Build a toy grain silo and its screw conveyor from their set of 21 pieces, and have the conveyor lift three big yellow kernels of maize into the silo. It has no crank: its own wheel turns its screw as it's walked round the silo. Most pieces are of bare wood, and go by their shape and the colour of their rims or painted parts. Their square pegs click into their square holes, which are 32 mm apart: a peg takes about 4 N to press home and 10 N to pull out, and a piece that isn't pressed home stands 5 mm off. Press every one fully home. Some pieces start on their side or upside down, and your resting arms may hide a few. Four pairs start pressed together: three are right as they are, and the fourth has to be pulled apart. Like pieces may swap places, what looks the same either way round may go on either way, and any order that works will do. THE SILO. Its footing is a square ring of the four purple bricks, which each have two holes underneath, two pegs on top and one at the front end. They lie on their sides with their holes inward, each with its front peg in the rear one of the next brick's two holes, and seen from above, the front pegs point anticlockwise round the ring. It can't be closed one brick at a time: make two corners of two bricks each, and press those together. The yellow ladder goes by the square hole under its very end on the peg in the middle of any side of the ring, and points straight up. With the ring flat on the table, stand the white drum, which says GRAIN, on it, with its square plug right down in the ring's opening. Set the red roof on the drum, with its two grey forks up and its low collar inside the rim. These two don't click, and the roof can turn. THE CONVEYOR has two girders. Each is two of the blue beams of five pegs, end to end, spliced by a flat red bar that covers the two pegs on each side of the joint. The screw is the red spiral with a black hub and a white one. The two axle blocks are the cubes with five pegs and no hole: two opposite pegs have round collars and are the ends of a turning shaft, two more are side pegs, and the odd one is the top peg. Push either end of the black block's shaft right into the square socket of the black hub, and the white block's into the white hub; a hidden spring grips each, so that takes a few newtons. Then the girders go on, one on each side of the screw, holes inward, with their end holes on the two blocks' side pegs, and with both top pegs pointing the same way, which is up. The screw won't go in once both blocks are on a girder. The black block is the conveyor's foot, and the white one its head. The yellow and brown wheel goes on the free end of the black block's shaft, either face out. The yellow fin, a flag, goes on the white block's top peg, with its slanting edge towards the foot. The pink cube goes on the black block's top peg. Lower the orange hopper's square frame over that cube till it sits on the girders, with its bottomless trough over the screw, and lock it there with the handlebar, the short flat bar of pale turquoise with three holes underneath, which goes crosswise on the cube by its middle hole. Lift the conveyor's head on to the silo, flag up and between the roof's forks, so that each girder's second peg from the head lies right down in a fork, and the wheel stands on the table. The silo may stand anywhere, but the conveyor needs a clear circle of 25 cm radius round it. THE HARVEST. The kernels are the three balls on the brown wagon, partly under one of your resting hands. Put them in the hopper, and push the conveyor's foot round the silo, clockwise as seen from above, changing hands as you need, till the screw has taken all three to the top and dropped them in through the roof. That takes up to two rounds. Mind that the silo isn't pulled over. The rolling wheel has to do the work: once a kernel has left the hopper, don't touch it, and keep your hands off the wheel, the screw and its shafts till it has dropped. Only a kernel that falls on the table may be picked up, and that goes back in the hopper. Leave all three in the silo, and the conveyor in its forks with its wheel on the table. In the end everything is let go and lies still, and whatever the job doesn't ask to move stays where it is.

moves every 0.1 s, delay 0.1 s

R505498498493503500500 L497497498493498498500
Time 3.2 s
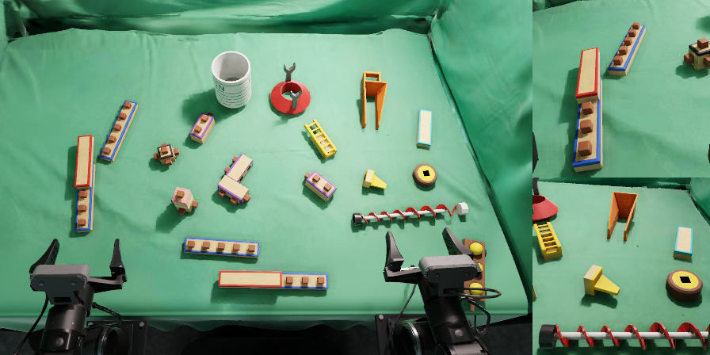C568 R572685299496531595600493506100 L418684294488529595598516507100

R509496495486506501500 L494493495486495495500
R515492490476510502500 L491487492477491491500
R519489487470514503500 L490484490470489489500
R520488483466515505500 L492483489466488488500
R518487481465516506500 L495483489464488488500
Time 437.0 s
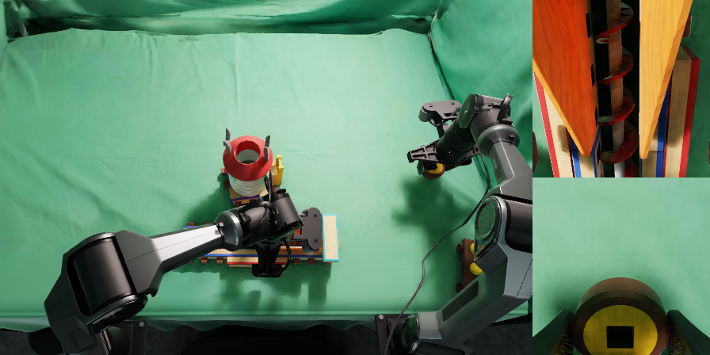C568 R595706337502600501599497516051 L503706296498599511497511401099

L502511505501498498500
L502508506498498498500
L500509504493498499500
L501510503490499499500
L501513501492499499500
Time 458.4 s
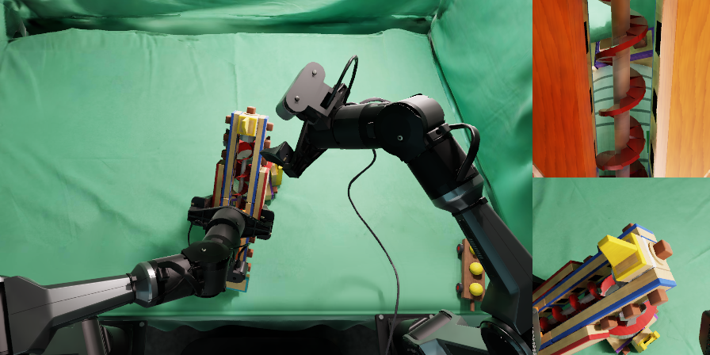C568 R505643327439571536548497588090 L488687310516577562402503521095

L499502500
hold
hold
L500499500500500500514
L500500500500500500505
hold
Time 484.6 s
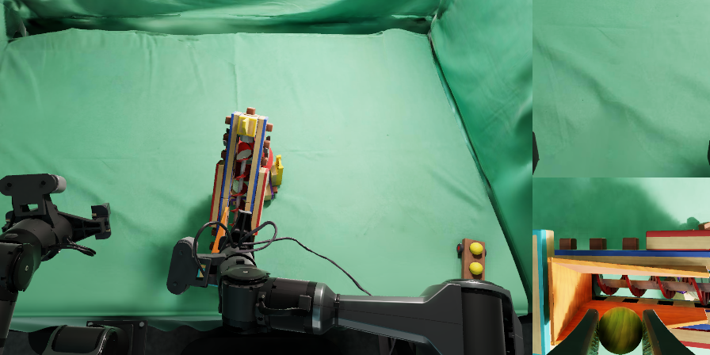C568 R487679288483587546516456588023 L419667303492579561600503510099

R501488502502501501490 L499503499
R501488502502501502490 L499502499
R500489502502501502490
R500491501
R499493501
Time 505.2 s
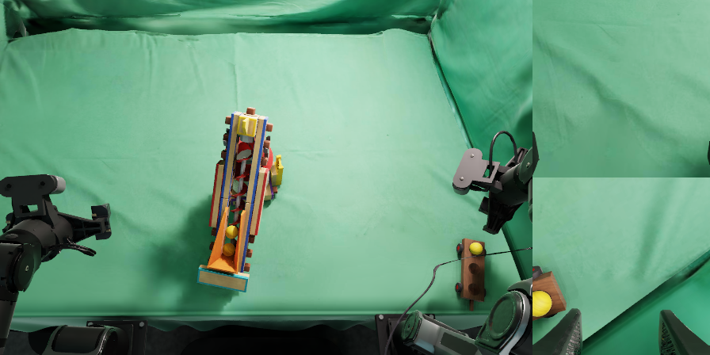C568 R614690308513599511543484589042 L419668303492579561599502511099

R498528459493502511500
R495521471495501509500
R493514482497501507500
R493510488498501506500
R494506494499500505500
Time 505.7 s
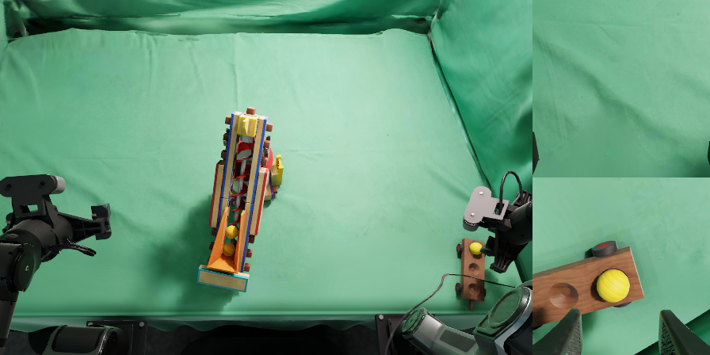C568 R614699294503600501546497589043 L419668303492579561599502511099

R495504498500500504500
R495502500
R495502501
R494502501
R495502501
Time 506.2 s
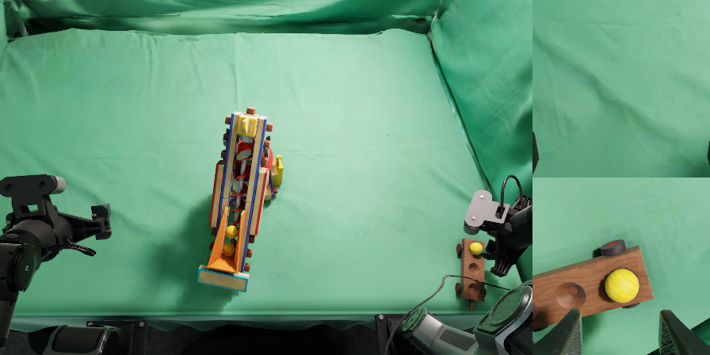C568 R614700294501600501546498589043 L419668303492579561599502511099

R496501501
R497501501
hold
hold
hold
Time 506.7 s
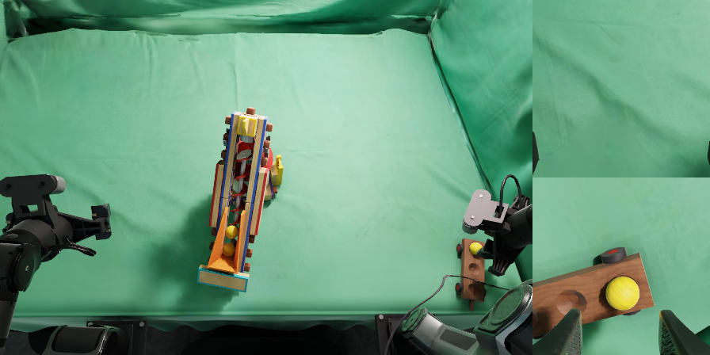C568 R613700294500600502547498588043 L419668303492579561599502511099

hold
R501514501
R501528501
R502532502
R503528502
R502516502
R502507502
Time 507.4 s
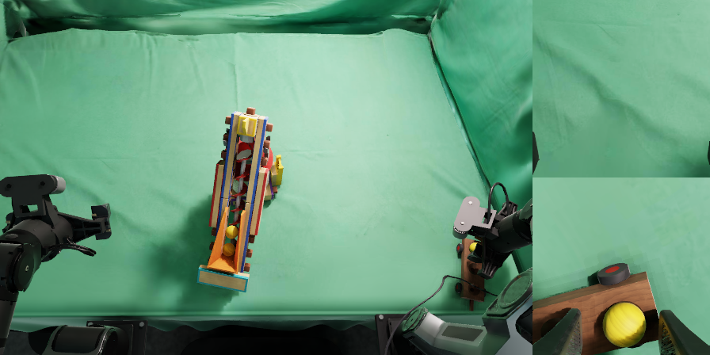C568 R613711294499600501546499589043 L419668303492579561599502511099

R501501501
hold
hold
R501500500500500499460
R500500500500500499460
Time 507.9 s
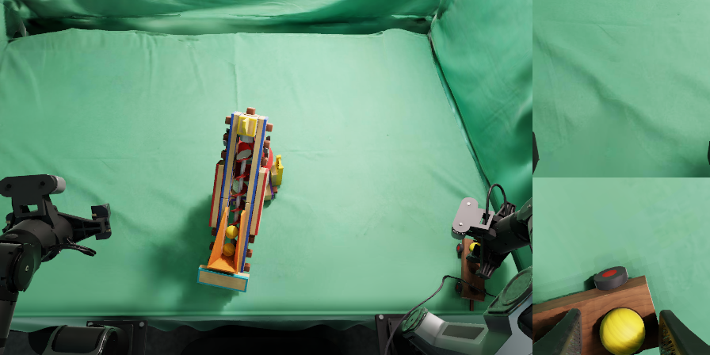C568 R614711295500600502546498589027 L419668303492579561599502511099

R500500499500500500474
R500500499500500500478
R500500499500500500478
R500500499500500500478
R500485500
R499469500
R502452519504499495490
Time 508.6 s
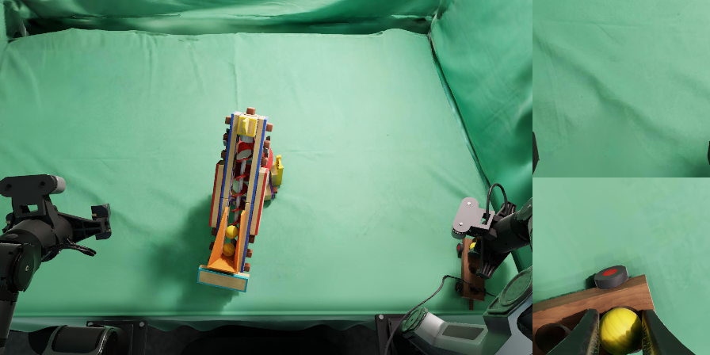C568 R613710294500600502546499589023 L419668303492579561599502511099

R504442539509498489490
R499441555513497486490
R493443561515497486490
R482446562516497489490
R475448561516497491490
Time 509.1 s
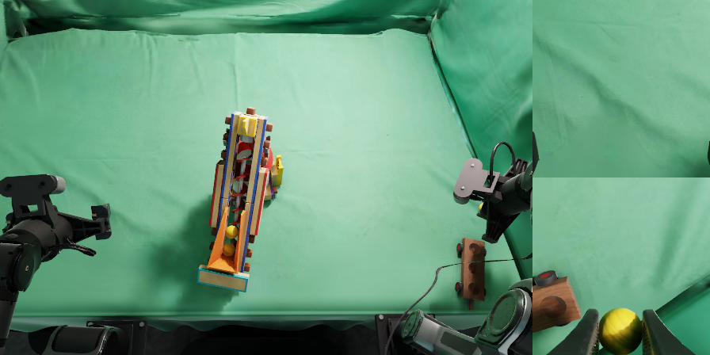C568 R610687316513597519540478589023 L419668303492579561599502511099

R465449557516497493490
R459451555516497495490
R452455549515497497490
R447458546514497499490
R440462539514497501490
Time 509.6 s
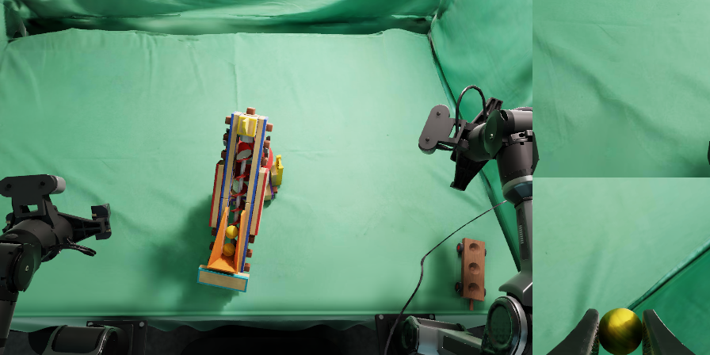C568 R593671336516591538533459585023 L419668303492579561599502511099

R436464534513497503490
R431468526512497505490
R428470521511496506490
R425475512509496507490
R424478506508496507490
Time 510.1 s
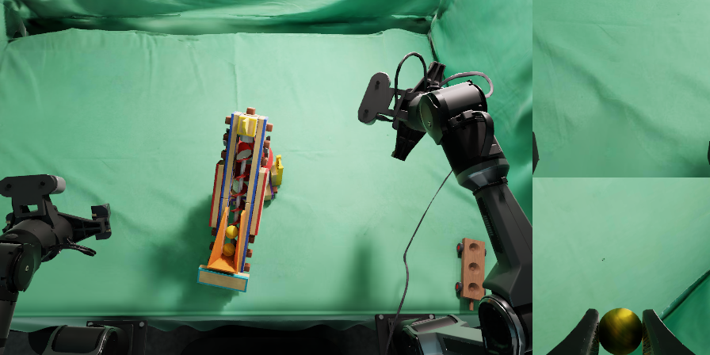C568 R559659347505585553529448580023 L419668303492579561599502511099

R424482497507496508490
R424485491506496508490
R425490482504496508490
R426494476503497508490
R430498468501497507490
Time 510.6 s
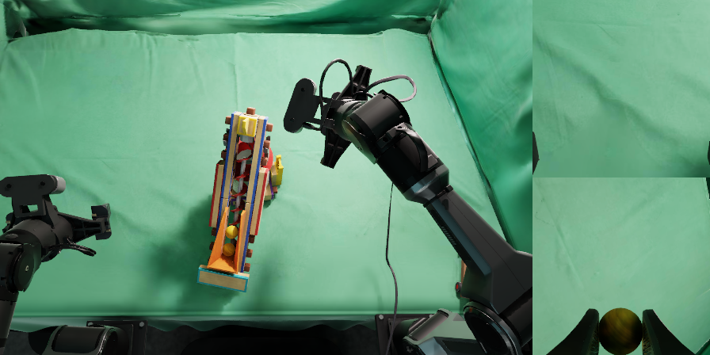C568 R529656342493582557528447580023 L419668303492579561599502511099

R433501463500496507490
R438505457499496506490
R442508453499496505490
R448514447498496503490
R454519443497496501490
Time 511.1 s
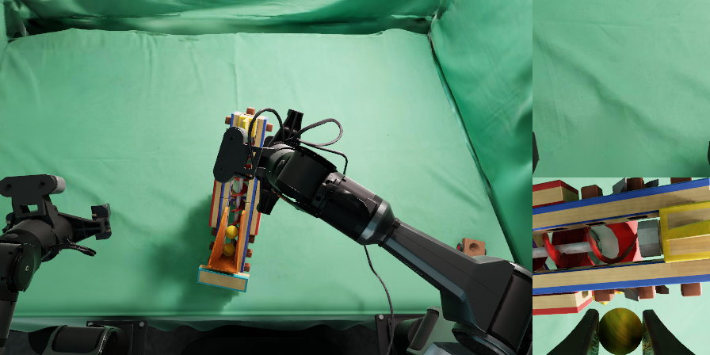C568 R501660322482583553525452584023 L419668303492579561599502511099

R463522443497497499490
R471523446498497498490
R481520457
R488517467500499498490
R495511480500500498490
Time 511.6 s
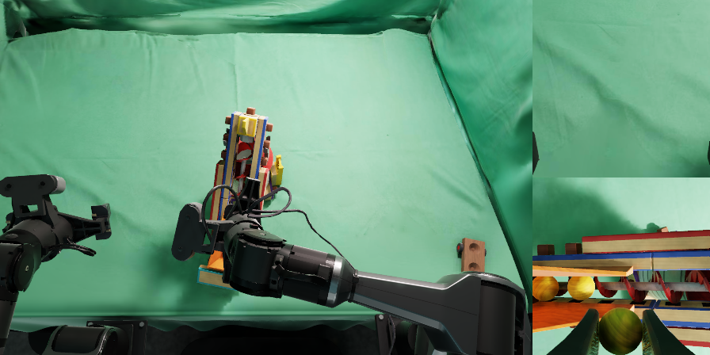C568 R488671296481586548518455588023 L419668303492579561599502511099

R498508487
R500503495
hold
R499497502
R499496502
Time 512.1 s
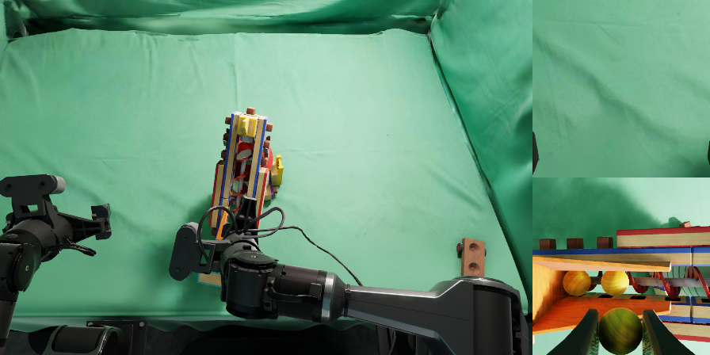C568 R488674292482587547518456588023 L419668303492579561599502511099

R499496502
R499497502
R499497501
R499498501
R499498500
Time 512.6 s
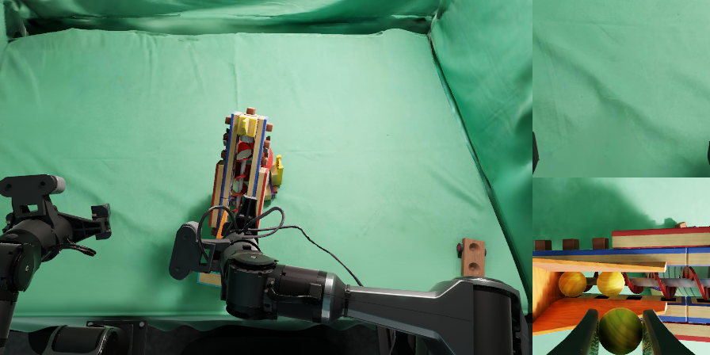C568 R488674293483586548518455587023 L419668303492579561599502511099

R499498500
hold
hold
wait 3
R499508504500499499490
R497515508
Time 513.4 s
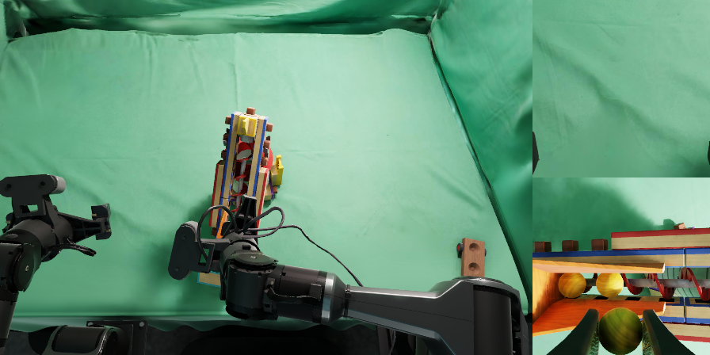C568 R488673293482586548518454587023 L419668303492579561599502511099

R495521510
R496525513
R497523512
R497519510
R498512507
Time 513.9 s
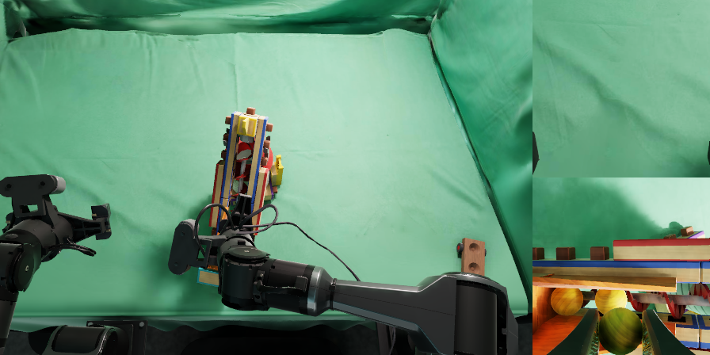C568 R486680296483586548517454587023 L419668303492579561599502511099

R499507504
R500504502
R501503502
R501503502
R501503502
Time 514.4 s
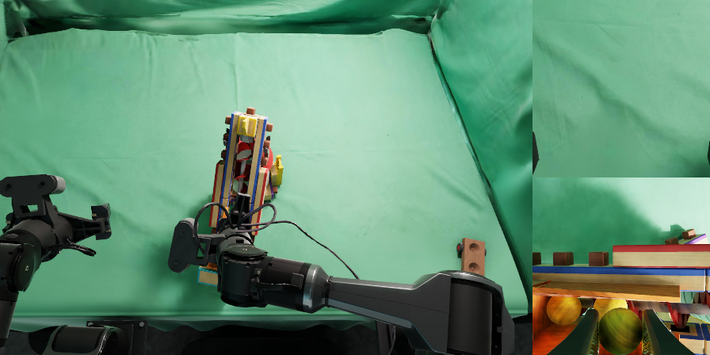C568 R485682297483586548517454587023 L419668303492579561599502511099

R501503501
hold
hold
hold
hold
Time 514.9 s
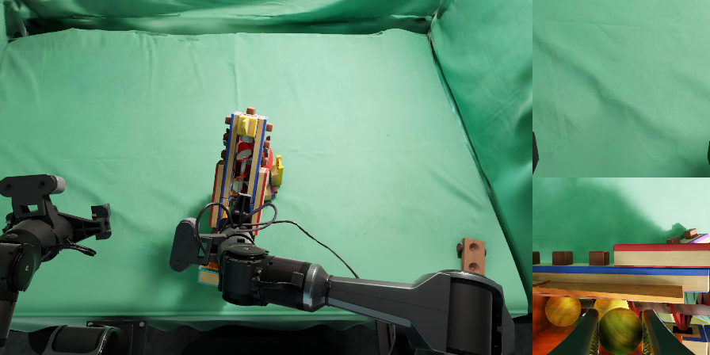C568 R486683297483586548517454587023 L419668303492579561599502511099

R500499500501500500514 L500500500500500500460
R500499500501500500509 L500500500500500500460
R500499500500500500506 L500500500500500500460
L500500500500500500460
L500500500500500500460
